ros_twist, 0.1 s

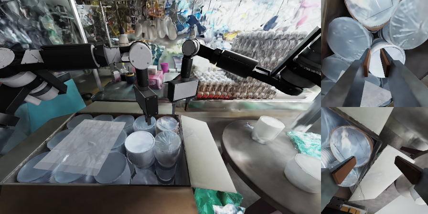R 597 -105 114, -1 3 -100, 46 -89 -3, 73. L 514 55 114, 2 -3 -100, -89 -46 0, 17. Base. Camera 128 -2 450, 83 0 -55, 0 -100 0

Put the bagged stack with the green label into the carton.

right_twist: {linear: {x: 0.040, y: -0.008, z: -0.001}, angular: {x: -0.04, y: -0.02, z: 0.21}}
right_gripper: {position: 0.074}
left_twist: {linear: {x: 0.001, y: -0.024, z: 0.005}, angular: {x: 0.03, y: 0.01, z: 0.19}}
left_gripper: {position: 0.016}
cmd_vel: {linear: {x: 0.000, y: 0.000}, angular: {z: 0.00}}
